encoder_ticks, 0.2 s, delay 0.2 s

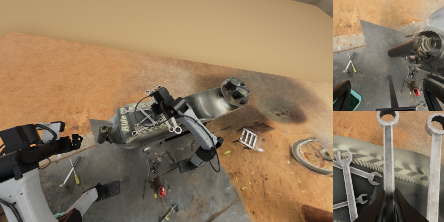R joints 32 102 118 -72 9 12, 377 -106 59, 55 17 -82, 29 -96 0, 14. L joints 12 76 98 -85 7 12, 270 349 59, 46 -2 -89, -2 -100 1, 98. Camera 58 -3 643, 41 -23 -88, -26 -96 13
2414,3203,3387,1233,2149,2190,14,2188,2917,3159,1084,2124,2183,98

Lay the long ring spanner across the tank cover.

2395,3178,3282,1288,2202,2272,0,2188,2917,3159,1084,2124,2183,98
